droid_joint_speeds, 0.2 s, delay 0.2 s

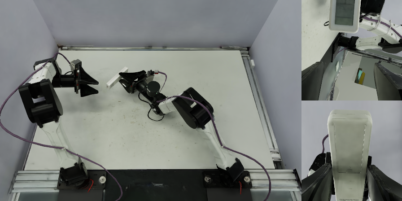R joints 41 144 84 66 -6 102, 456 153 129, 68 72 11, -7 22 -97, 36. L joints 18 127 100 -86 74 17, 375 265 169, 20 -94 -26, 15 -23 96, 58. Camera -159 13 945, 51 0 -86, -1 -100 -1

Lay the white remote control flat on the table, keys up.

[0.00, 0.01, 0.01, 0.00, 0.00, 0.00, 1.00, 0.00, 0.00, -0.01, 0.02, 0.01, 0.00, 0.35]
